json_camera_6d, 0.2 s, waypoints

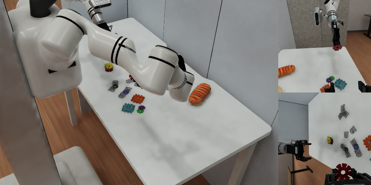R -16 -67 1155, -45 -13 88, 26 93 27, 38. L -112 -198 1296, 46 85 -28, -86 34 -39, 56. Camera 909, 0 -76 -65
{"right": {"position": [-0.016, -0.067, 1.155], "rotation": [0.855, -0.348, 0.385, 0.257, 0.928, 0.269], "gripper": 0.038}, "left": {"position": [-0.112, -0.198, 1.296], "rotation": [0.233, -0.414, -0.880, -0.859, 0.336, -0.386], "gripper": 0.056}}

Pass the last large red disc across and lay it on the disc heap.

{"right": {"position": [-0.025, -0.089, 1.157], "rotation": [0.856, -0.342, 0.388, 0.193, 0.907, 0.374], "gripper": 0.034}, "left": {"position": [-0.104, -0.196, 1.271], "rotation": [0.177, -0.521, -0.835, -0.859, 0.333, -0.389], "gripper": 0.057}}
